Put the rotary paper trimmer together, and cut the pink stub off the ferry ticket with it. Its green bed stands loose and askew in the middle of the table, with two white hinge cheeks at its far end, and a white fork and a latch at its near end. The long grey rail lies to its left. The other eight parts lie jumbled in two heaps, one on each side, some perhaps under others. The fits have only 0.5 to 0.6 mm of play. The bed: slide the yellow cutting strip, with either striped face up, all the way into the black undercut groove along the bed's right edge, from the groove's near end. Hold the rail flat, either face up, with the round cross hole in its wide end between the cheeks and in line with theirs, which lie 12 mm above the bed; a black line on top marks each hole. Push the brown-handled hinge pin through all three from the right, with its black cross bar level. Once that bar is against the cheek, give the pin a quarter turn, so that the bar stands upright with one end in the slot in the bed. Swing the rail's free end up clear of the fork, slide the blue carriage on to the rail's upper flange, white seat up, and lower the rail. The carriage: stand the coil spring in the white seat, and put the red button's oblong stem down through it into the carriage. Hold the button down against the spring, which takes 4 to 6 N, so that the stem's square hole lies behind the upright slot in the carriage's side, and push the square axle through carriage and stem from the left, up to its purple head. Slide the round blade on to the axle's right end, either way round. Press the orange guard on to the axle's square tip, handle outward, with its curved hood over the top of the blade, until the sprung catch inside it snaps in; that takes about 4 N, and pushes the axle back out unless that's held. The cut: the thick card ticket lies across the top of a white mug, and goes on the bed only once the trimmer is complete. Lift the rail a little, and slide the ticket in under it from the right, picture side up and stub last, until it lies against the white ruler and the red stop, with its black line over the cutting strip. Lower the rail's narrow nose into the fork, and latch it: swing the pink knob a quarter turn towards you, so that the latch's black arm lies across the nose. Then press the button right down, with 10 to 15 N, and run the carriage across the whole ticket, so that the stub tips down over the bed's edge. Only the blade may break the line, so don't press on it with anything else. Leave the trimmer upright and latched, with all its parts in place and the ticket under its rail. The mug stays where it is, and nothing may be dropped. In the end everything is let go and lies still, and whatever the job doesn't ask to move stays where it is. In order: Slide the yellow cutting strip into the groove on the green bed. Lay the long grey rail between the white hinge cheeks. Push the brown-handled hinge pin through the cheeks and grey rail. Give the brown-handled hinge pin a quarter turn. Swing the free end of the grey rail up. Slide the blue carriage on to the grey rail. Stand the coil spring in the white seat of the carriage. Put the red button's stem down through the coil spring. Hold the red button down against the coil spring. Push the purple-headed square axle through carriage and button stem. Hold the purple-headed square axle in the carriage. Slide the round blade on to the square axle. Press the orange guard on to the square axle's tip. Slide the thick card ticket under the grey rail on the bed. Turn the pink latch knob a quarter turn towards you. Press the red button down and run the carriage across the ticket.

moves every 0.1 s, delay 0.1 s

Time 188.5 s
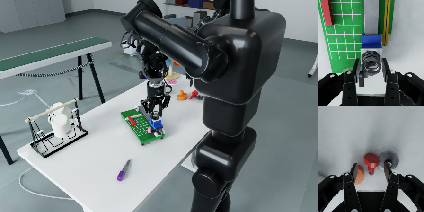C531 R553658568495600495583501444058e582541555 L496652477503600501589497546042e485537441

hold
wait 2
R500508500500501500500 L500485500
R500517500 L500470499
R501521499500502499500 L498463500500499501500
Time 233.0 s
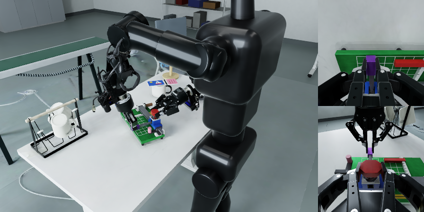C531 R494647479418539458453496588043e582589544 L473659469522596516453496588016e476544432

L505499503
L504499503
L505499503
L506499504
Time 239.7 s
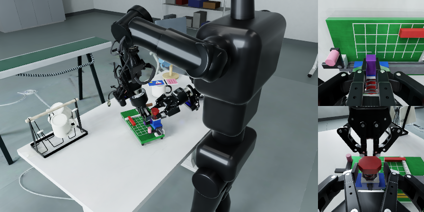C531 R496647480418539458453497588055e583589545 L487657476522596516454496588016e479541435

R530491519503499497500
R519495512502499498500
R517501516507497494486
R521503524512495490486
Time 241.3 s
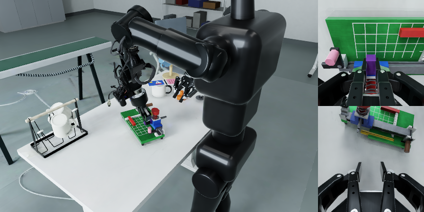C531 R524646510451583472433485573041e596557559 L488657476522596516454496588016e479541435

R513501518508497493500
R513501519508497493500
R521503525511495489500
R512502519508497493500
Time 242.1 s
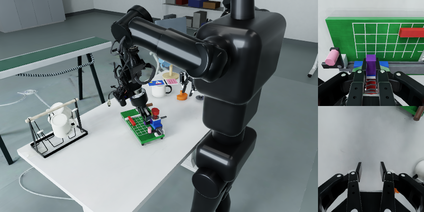C531 R537647527477597492422486561041e593545558 L488657476522596516454496588016e479541435

R520503526512495489500
R512502519508497493500
R513502518508497492500e483485492
R520502527512495489500e477481489
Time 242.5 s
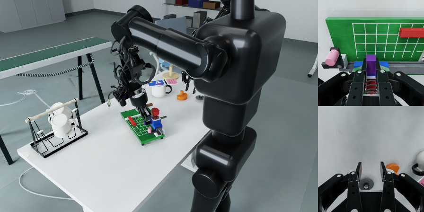C531 R542647533487599501418488556041e589541557 L488657476522596516454496588016e479541435

R512500520509496493500
R513501520509496492500
R520502527512495489500
R513501519508497493500e480489488
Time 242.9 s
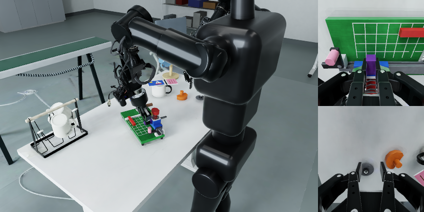C531 R550648543501599516413493548041e581536553 L488657476522596516454496588016e479541435

R513501518508497493500e477489485
R515501525511495491500
R514502520509497492500
R509508513505498495500
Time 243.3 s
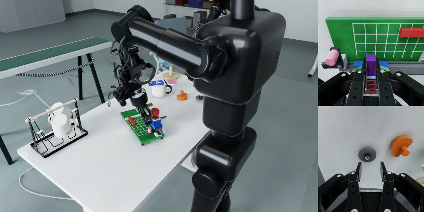C531 R556648550511595528410498543041e573533549 L488657476522596516454496588016e479541435

R506513509503499497500e480505489
R505513507502499497500e479504487
R503509509503498498500
R503508507502499499500
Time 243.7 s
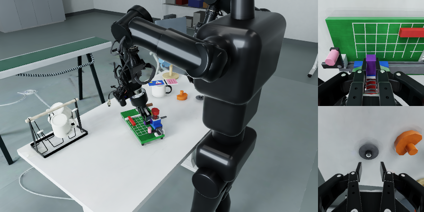C531 R558653553515594532409500542041e567535545 L488657476522596516454496588016e479541435

R504507505502500498500e486503490
R503507505e483502486
R501506506502498499500
R503506505502499498500
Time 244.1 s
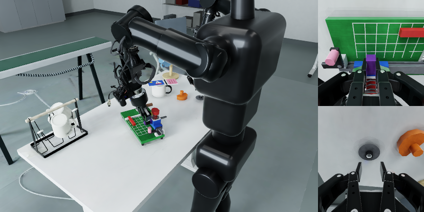C531 R559656555516593534409501541041e562536543 L488657476522596516454496588016e479541435

R503505503
R502502503e490499490
R501500502e491498490
R499499503
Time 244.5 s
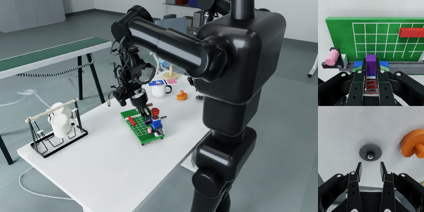C531 R560657555517592534409502541041e560537541 L488657476522596516454496588016e479541435

R500499503
R500500502
hold
hold
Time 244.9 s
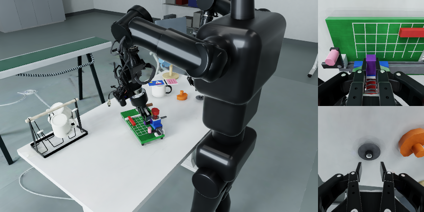C531 R560657556517592535409502541041e559537540 L488657476522596516454496588016e479541435

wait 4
R501508501
R502514502
R503515502
R502513501e490510492
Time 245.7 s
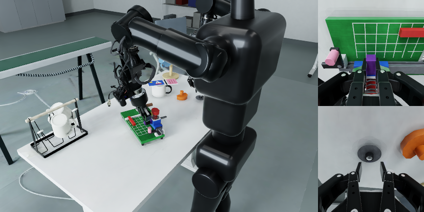C531 R560661557518592535409502541041e558540540 L488657476522596516454496588016e479541435

R502509500e489507490
R501507501
R500507501
R500507500
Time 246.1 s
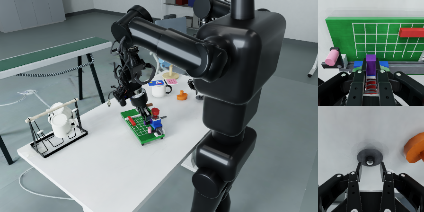C531 R561664557518592535409502541041e555544538 L488657476522596516454496588016e479541435

R500507500
R500508500
R500505500
hold
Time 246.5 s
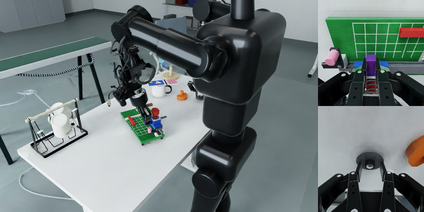C531 R561667557518592535409502541041e555546539 L488657476522596516454496588016e479541435

R500500499500500500460
R500500499500500500460
R500500499500500500474
R500500500500500500481
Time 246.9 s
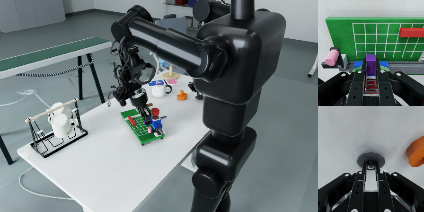C531 R561667557518592535409502541020e555547539 L488657476522596516454496588016e479541435

R500500500500500500481
R500500499500500500481
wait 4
R500480499
R500460499
R493462494495503504490
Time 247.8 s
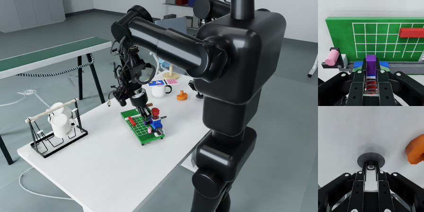C531 R561662557518592535409502541020e556542538 L488657476522596516454496588016e479541435

R490472485490507506490
R487485479487509507490
R483495476485509509490
R484500476485509509490
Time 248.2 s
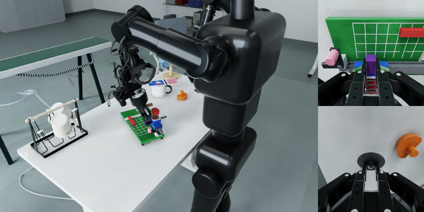C531 R557653550512597519413501549020e563530540 L488657476522596516454496588016e479541435

R483500478486510508490
R484500477485510508490
R484500477485509509490
R485500477485510508490
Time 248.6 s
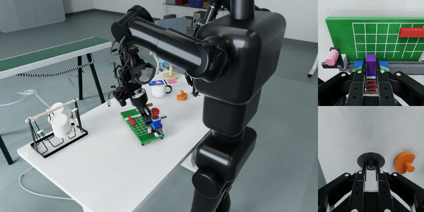C531 R550653540501600497420503560020e569530545 L488657476522596516454496588016e479541435

R484500476485510508490
R484500477485510509490
R485500477485510508490
R485500477485509508490
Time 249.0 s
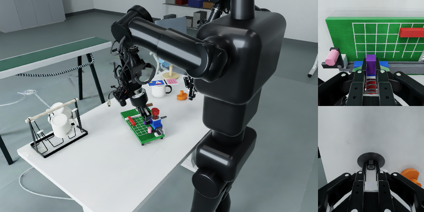C531 R544653529486596476429508570020e575534550 L488657476522596516454496588016e479541435

R484500476485509508490
R485500477486510508490
R485500477486510508490
R485500477485509508490e513524509
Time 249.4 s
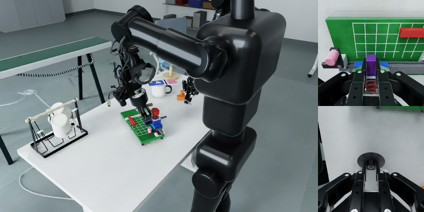C531 R537653519470586459438515577020e579541554 L488657476522596516454496588016e479541435

R485500478485509508490e513526508
R485500478485510508490
R485500477485510508490
R485500477485509508490
